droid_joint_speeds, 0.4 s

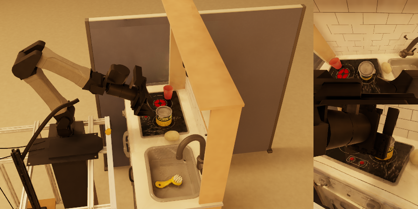R joints -4 66 31 12 -1 -1, 354 -25 142, 91 -6 -40, -6 -100 0, 74. Camera 229 -1079 1074, 11 75 -65, 99 -14 0

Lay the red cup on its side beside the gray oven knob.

[0.23, 0.09, 0.15, -0.02, -0.23, -0.07, 0.17]
